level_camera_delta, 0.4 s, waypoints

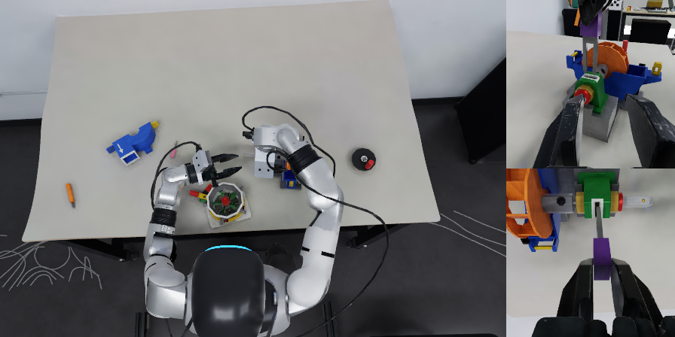R 27 887 391, 2 94 35, -100 0 6, 12. L -52 937 353, 95 9 30, 30 -2 -95, 31. Camera 1051, -1 94 34, 100 1 0

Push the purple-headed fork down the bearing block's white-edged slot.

R501499501500501500488 L500500500500500500501
